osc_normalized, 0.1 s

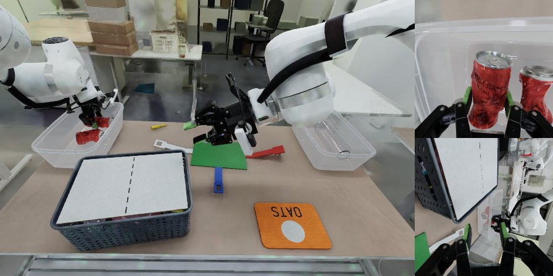R 363 44 222, 0 89 -45, -7 45 89, 50. L 647 455 56, 18 0 -98, -98 1 -18, 50. Camera -82 23 555, 79 -4 -61, -1 -100 5

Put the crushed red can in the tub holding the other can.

[0.000, 0.000, 0.000, 0.000, 0.000, 0.000, -0.18, 0.005, 0.002, -0.029, 0.000, 0.000, 0.000, 0.75]
